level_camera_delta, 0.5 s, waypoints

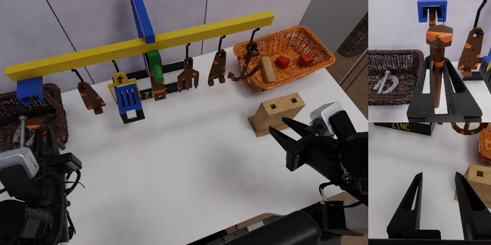R 198 428 211, -48 42 77, 85 1 52, 35. L -262 394 181, -30 2 96, 96 2 29, 11. Camera 655, 0 89 46, 100 0 0

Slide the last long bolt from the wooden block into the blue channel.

R500500500500500500501 L496499516502500499489
